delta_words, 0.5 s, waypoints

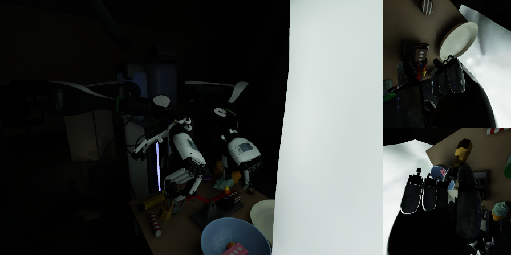R -44 272 392, 14 98 13, -59 -2 80, 14, tips 49 88 59, 51 48 64, 27 74 -2, 39 71 -18, 48 69 -36. L 154 333 538, -34 90 -27, 61 -1 -80, 43, tips 32 -114 65, 36 -37 73, 25 -74 9, 40 -72 -4, 57 -69 -15. Camera 411, 0 25 97, 100 0 0

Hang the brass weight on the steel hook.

R right 2 up 3 away 3 tipaway 0 close 14l500500500 L right 0 open 6t500500500i500499500
